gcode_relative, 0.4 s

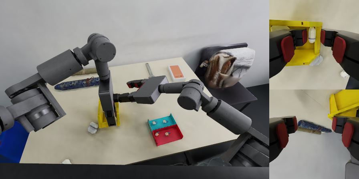R 686 88 844, 45 70 -56, -83 55 2, 106. L 507 139 790, -13 -1 -99, -98 -11 13, 49. Base. Camera 138 0 1455, 67 2 -74, 2 -100 -1

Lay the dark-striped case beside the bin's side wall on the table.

T1 G91 G1 X-0.9 Y-0.2 Z-0.3
T2 G91 G1 X2.9 Y0.8 Z-3.6 A-0.2 B-0.3 C0.3 S19.8
